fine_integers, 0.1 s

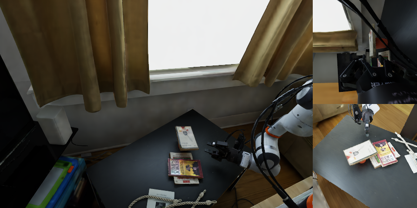R 466 -94 115, 69 72 -2, -2 0 -100, 54. Camera 30 433 872, 72 -32 -62, -36 -93 6
46599,-9377,11498,-14987,6141,-5857,5428

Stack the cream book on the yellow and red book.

47544,-9994,10871,-14750,6328,-6323,5455
